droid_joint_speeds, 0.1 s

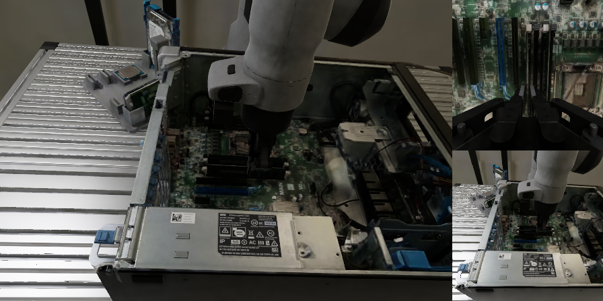R joints 39 10 -13 -155 8 165 36, 372 164 58, 1 0 -100, -89 -46 -1, 6. Camera 722 256 465, -64 -27 -72, -46 88 8

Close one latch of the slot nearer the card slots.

[-0.01, 0.00, 0.01, 0.00, -0.01, 0.00, 0.01, 0.93]
